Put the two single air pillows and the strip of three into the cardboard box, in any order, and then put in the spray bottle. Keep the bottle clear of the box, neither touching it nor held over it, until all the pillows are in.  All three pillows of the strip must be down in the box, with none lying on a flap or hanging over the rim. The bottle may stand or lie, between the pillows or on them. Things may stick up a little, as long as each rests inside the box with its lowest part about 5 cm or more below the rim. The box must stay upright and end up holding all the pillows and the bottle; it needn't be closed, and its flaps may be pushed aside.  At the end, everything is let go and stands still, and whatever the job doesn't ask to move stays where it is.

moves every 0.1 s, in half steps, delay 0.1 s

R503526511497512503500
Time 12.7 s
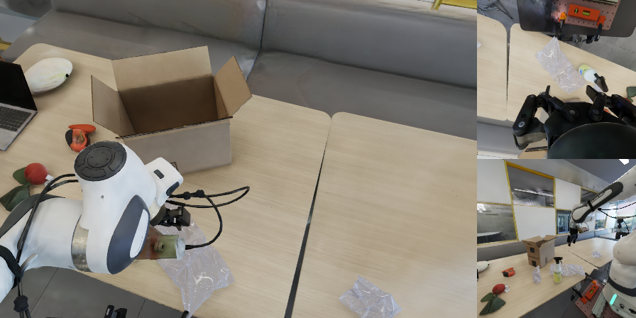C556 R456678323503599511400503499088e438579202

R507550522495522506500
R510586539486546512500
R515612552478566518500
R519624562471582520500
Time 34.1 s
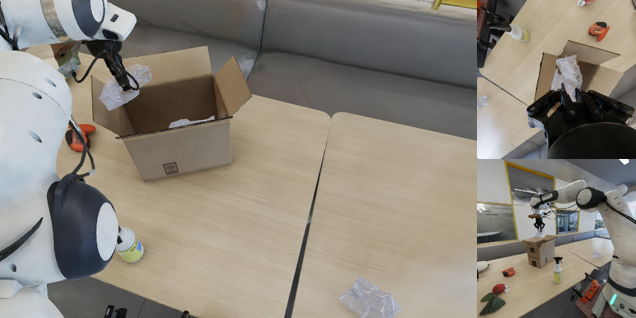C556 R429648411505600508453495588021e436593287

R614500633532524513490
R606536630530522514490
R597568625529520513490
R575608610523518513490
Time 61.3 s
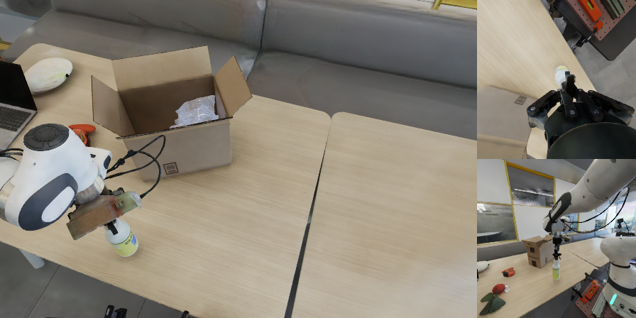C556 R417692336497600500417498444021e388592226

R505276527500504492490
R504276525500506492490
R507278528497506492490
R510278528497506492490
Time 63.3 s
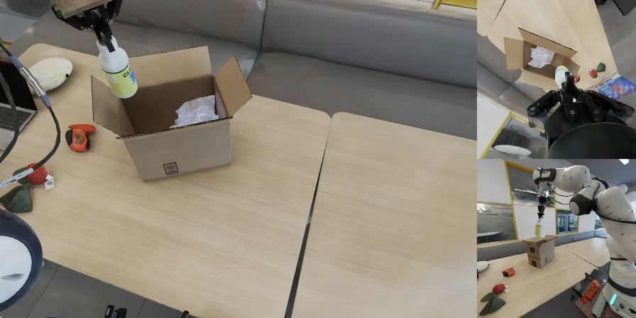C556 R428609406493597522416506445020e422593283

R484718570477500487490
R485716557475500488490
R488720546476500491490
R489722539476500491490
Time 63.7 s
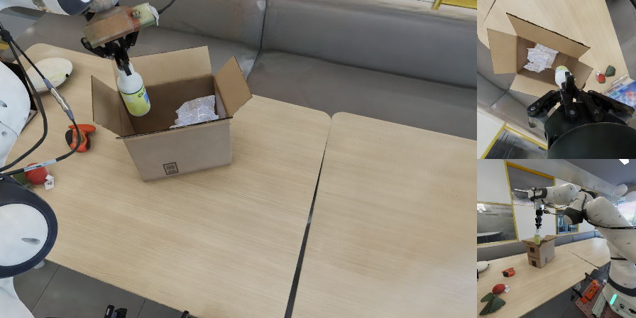C556 R427637417496599514416505446020e419604293

R490724529477500492490
R490724523477500492490
R492712514480498492490
R492700506484498494490
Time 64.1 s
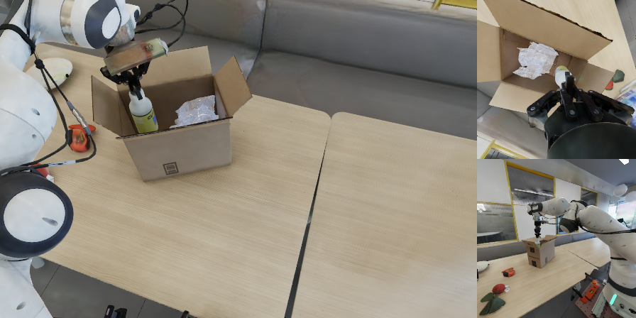C556 R426665423498600506416501445020e418615300

R494676497487500493490
R494656489488500495490
R495632482490500496490
R493614478490500496490
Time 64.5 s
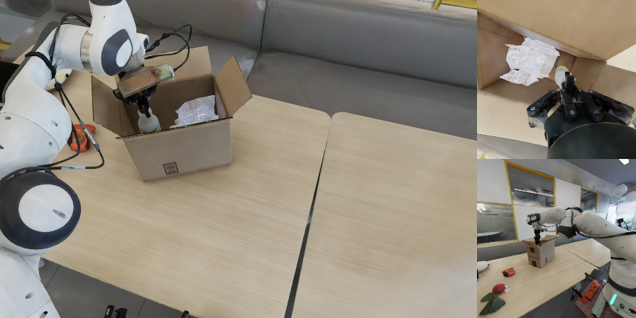C556 R426687426499600504416501445020e416623304

R493596475490500496490
R492584473490500496490
R493568472490500496490
R495556473491500498490
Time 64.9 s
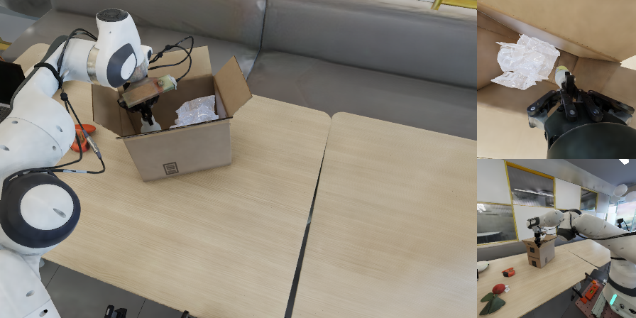C556 R426696427499600504416501445020e414626305

R495548473491500498490
R495544473490500496490
R493544472490500496490
R493544472490500496490
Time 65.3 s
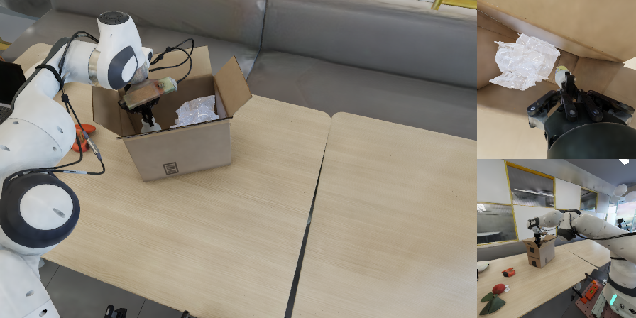C556 R426697427498600504416501445020e414626304

R495540473490500496490
R498530482493500496490
R502514489
R507500495
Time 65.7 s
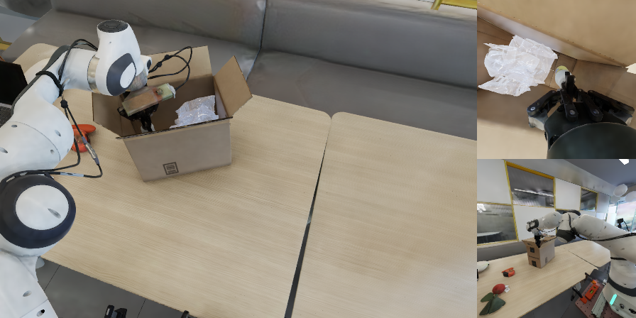C556 R425702424500600500417500445020e412628304

R507498495
R506498497
hold
hold
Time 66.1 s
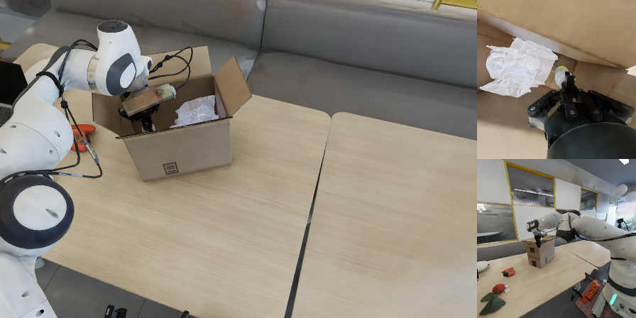C556 R426702423500600500416500445020e411628304

hold
hold
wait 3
R499498501500500500535
R499496501500500500535
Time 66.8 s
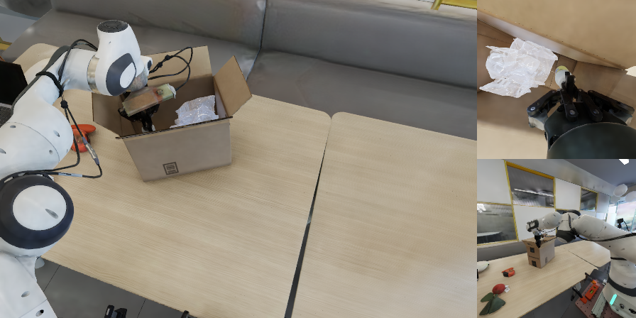C556 R426702423500600499416500445020e411628304

R500496503500500500534
R500498500500500500525
R500474500500500500515
R500446497499500501506
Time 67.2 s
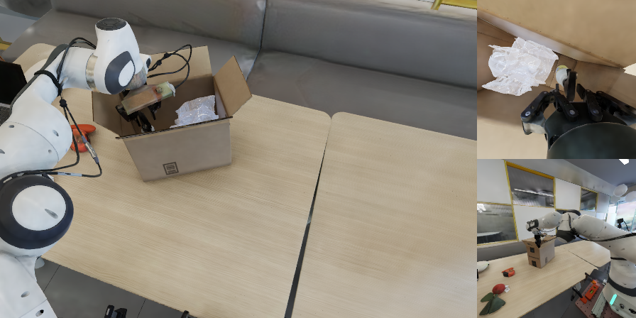C556 R425701423501600500417501445052e412627304

R500402497501500501509
R500368494503502503510
R501358490503502503527
R505362486503504503520
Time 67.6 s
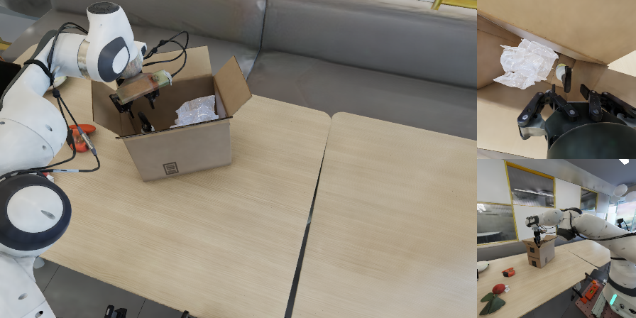C556 R425688424501600501418501443066e413624303

R509386484501504501521
R511410485501506499512
R511438488500506497500
R510456490498506496500
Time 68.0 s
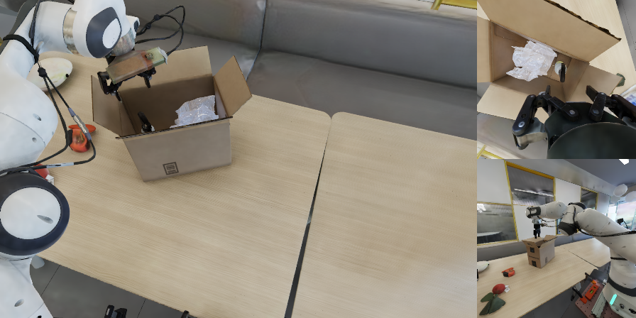C556 R424669422498600504418501443088e416617301

R510478493497506494500
R513492495497506494500
R513500498498506496500
R513502498498508496500
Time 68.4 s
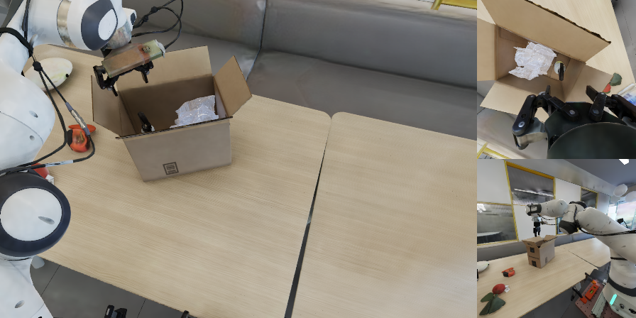C556 R424664421498600504418501443088e417616301

R513502498498508496500
R513502498498506496500
R507502498
hold
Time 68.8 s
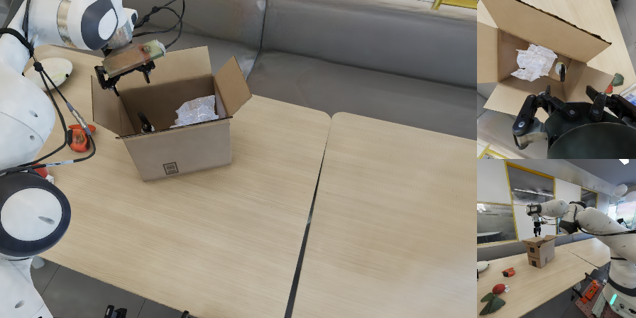C556 R426664421500600504417502444088e417616301

hold
hold
hold
hold
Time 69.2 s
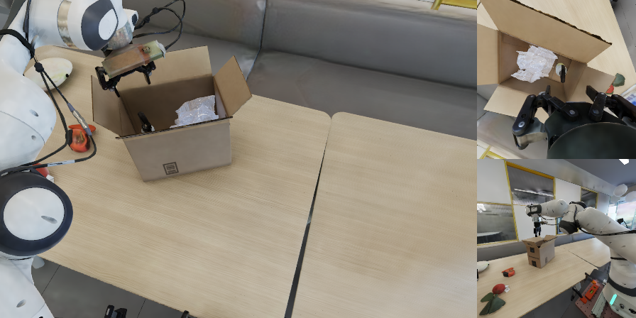C556 R426665421500600503417502445088e417616301

hold
hold
hold
hold
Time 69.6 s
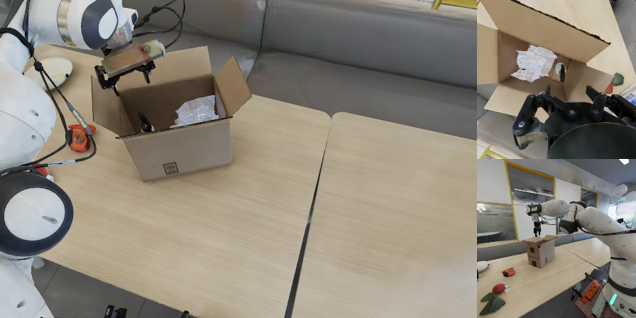C556 R425664421500600503417502445088e417616301

hold
hold
hold
hold
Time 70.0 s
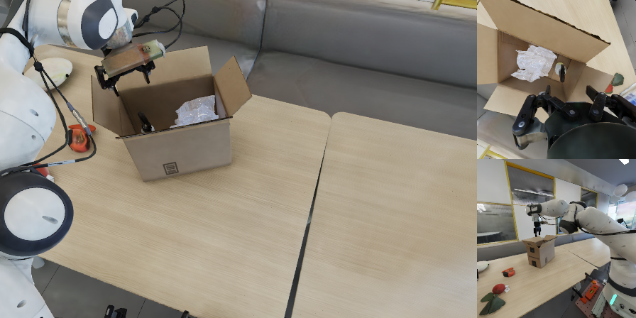C556 R425664421500600503417501445088e417616301

hold
hold
hold
hold
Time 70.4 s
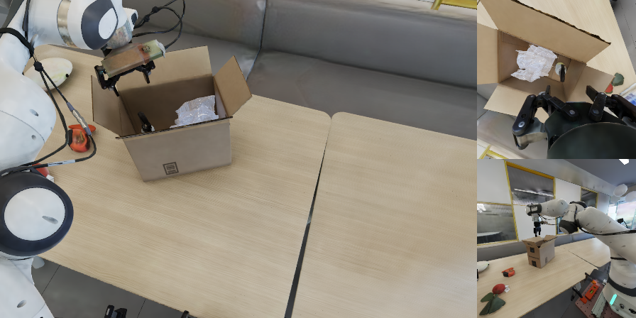C556 R425664421500600503417502445088e417616301

hold
hold
hold
hold
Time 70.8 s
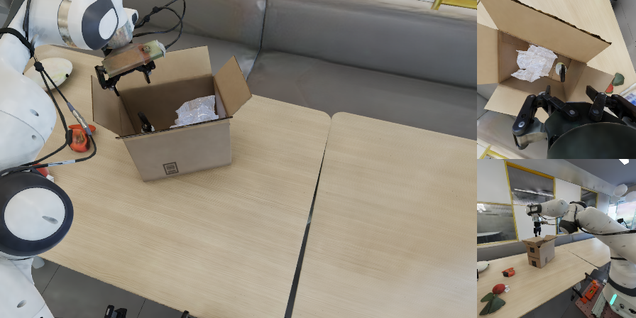C556 R426664421500600503417502445088e417616301

done
